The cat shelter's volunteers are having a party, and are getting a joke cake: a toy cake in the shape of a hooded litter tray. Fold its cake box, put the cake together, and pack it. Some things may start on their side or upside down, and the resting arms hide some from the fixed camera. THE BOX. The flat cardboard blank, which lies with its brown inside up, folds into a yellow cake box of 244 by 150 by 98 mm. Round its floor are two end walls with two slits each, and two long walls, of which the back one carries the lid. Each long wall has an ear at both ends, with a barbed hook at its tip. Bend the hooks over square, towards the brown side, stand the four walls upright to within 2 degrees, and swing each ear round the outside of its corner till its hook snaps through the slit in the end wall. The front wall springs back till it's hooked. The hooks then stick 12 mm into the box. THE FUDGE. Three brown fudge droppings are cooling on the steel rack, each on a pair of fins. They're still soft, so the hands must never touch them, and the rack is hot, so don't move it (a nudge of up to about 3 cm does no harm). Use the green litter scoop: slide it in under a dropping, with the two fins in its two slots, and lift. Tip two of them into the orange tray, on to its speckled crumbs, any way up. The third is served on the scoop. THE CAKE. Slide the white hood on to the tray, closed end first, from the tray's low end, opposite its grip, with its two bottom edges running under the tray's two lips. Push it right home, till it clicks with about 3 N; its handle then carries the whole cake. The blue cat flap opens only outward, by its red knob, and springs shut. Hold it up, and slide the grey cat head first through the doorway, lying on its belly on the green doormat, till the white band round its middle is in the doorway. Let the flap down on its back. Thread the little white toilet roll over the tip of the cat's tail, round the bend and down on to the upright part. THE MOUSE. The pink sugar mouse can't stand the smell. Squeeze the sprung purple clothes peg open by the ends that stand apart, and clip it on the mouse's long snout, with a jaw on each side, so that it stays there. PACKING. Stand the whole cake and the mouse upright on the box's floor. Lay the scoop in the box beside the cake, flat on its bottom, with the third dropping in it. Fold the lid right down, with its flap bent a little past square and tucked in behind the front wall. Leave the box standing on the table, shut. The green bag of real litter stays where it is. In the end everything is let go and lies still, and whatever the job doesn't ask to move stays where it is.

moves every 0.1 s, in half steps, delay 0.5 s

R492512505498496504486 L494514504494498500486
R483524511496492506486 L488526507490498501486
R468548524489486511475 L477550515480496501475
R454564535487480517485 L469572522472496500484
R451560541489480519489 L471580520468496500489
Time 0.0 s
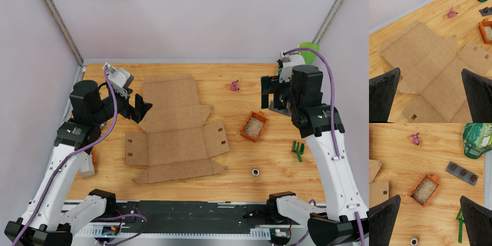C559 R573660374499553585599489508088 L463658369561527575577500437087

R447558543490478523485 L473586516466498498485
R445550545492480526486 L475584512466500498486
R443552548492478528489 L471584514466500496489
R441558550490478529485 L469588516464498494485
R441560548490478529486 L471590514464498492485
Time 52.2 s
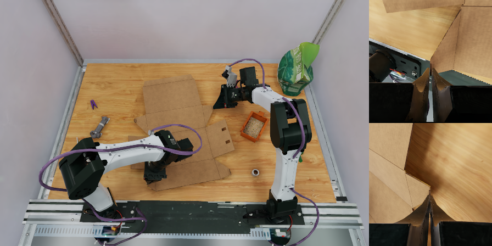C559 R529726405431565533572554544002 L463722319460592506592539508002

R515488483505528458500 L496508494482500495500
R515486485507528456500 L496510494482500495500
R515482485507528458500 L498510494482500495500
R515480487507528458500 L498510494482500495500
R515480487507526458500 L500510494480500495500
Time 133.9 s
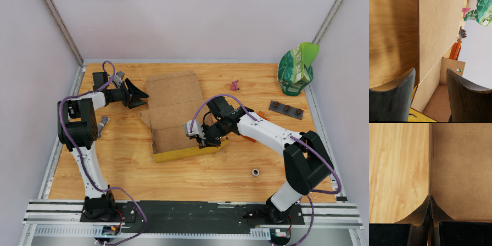C559 R512718350434574488481499598002 L454721412579542545542410510043

L500506496
L500506496
L500506496
L500506496
L500506496
L500506496
L500506496
L500506496
L500506498
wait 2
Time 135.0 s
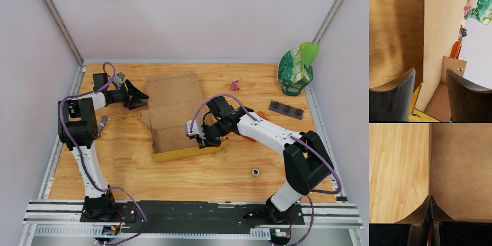C559 R512718350434574488481499598002 L454722411580541544541409509043

hold
hold
L506500502
L510502505
L521508511502500500500
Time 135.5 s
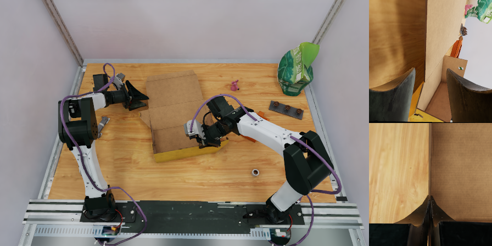C559 R512718350434574488481499598002 L454723411580541544541409509043

L531512516502498500500
L539514523502498500500
L550516525504498500500
L551508523506498502500
L545502523508496503500
L529482516514498503500
L520468507518498503500
L514456497522502501500
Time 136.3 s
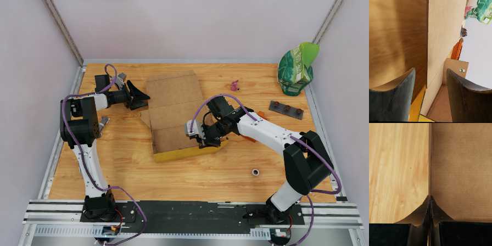C559 R512718350434574488481499598002 L456724413581539544540409506043

L513438491528504502500
L515418485536510500500
L515400483546514501500
L518396475554518501500
L520404467556522502500
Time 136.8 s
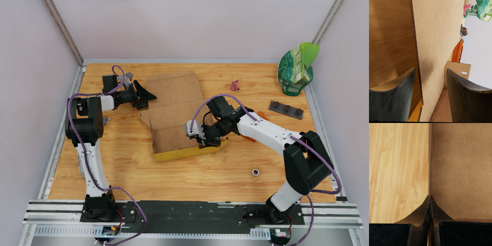C559 R512718350434574488481499598002 L462726414582536544540408501043

L521412459556524502500
L525410452556528502500
L526412444554530503500
L528414440554532505500
L530420434554532507500
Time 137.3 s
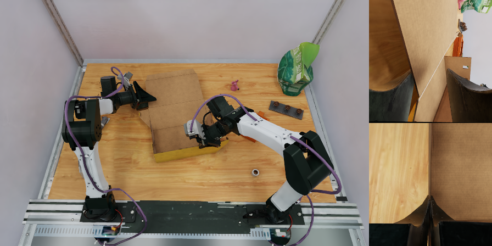C559 R512718350434574488481499598002 L462721410583531545541410487043

L533428430551532511500
L535438426549530513500
L537444426547530515500
L537454422545530519500
L539460418543528521500
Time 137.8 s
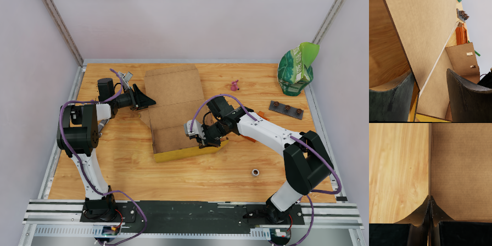C559 R512718350434574488481499598002 L463716403586525544543418462044

L541466419541526521500
L541472419537524520500
L541478426527520516500
L539482430517518511500
L538484434510516505500
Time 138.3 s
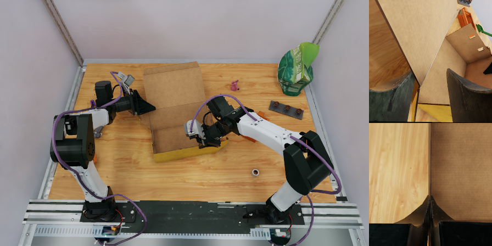C559 R512718350434574488481499598002 L464710393588524542547440436044

L538486436502516500500
L538486436498514498500
L538488438496514498500
L538488444494512498500
L535488450494512496500
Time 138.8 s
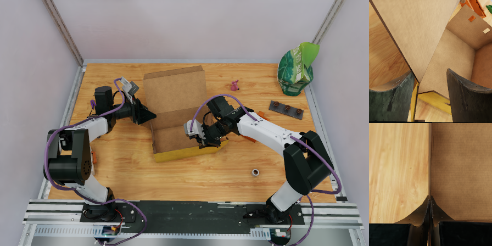C559 R512718350434574488482500598002 L465708384587527542550459423044

L533488458494512496500
L533488462494512496500
L533488462492514495500
L533488462492514495500
L533488462492514495500
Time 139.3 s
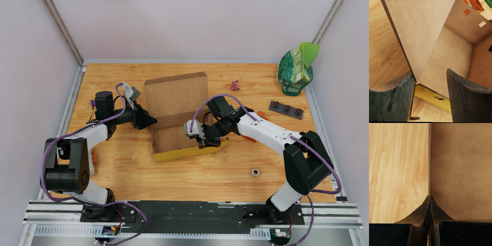C559 R512718350434574488482500598002 L467708380587527542550461422044

L533488462492514495500
L530488468492514495500
L528488476492512493500
L523488489492512493500
L520488497492512493500
L520488501492512493500
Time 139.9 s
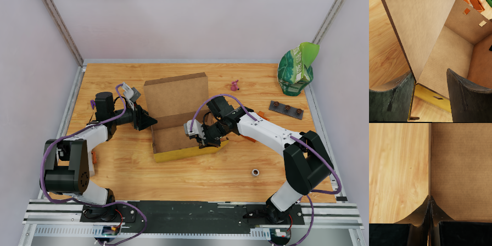C559 R512718350434574488482500598002 L467708379586527542550462422044

L518488507492512493500
L513488511494510494500
L509488517496506496500
L507488520
L505488520
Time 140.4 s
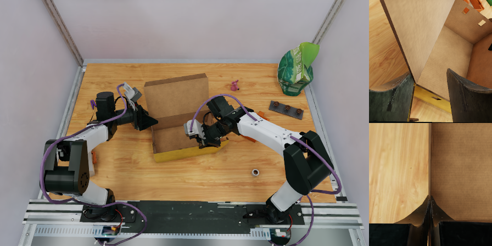C559 R512718350434574488482500598002 L468708379587528541549462422044

L500488524
L498490528
L496490526
L496490524
L495490520
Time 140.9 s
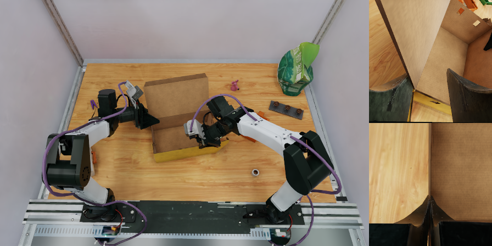C559 R512718350434574488482500598002 L470708380590527535544458420044

L495490520
L495490520
L495490520
L495490520
L495490520
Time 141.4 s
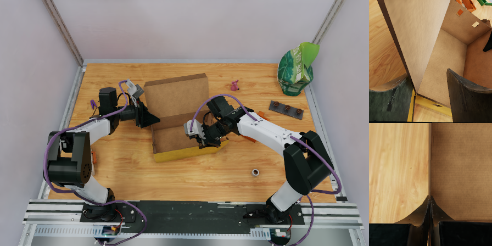C559 R512718350434574488482500598002 L470708381590526534543457420044

L495490520
L495490520
L495492520
L495496514
L495502508
L496504506
L496504506
L496504506
L496504506
L496504506
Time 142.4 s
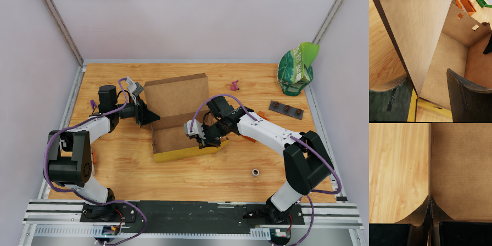C559 R512718350434574488482500598002 L470706382590526535543459420044

L496504506
L496504506
L496502506
L496502506
L496500504
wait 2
L490496499
L480494495
L465488488
L449482481
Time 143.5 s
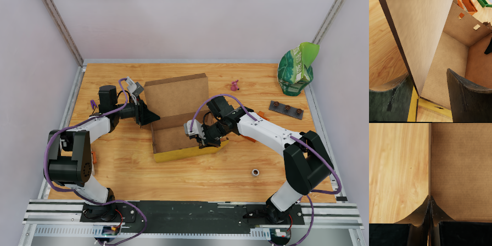C559 R512718350434574488482500598002 L470706383590526535543458420044

L446472474
L452462469508506499500
L472462470508510497500
L490470473508508501510
L502480476504506504510
L507486478501498514517
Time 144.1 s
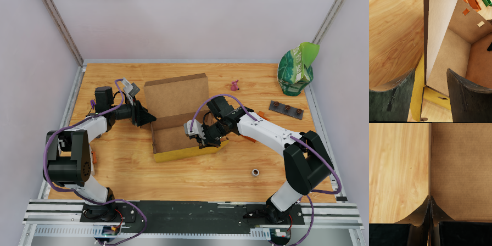C559 R512718350434574488482500598002 L463708382588529538547455424044

L507488484501490522510
L505492488502480532517
L507496488502476538510
L503504490499470540517
L497514488495464540510
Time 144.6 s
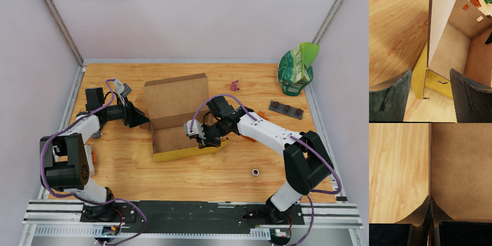C559 R512718350434574488482500598002 L458706379587531537548456424056

L493524488495460540513
L489528485495458540507
L487530485500456538505
L485528487502454536500
L483526489506454534500
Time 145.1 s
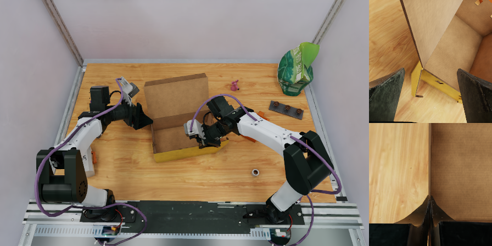C559 R512718350434574488482500598002 L461704379575547547564470429081

L480520495510454531500
L478516499510460525500
L478510503511464519500
L480500507511474511500
L484494507512482505500
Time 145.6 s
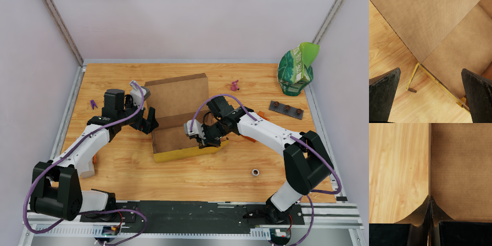C559 R512718350434574488482500598002 L463707376554560558580484442087

L488492505510488501500
L492492503510492499500
L496492502510494499500
L498492502508496499500
L498492502508496497500
